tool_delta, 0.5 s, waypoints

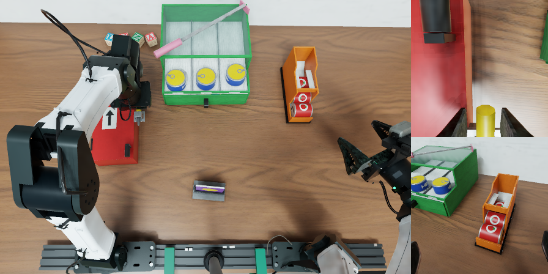R 357 549 195, -42 28 87, 90 -1 44, 94. L -178 703 338, -1 98 19, 100 0 7, 28. Camera 785, 2 95 32, 100 -3 0

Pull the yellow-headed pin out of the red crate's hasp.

R500500500500500500499 L498500502500499500496
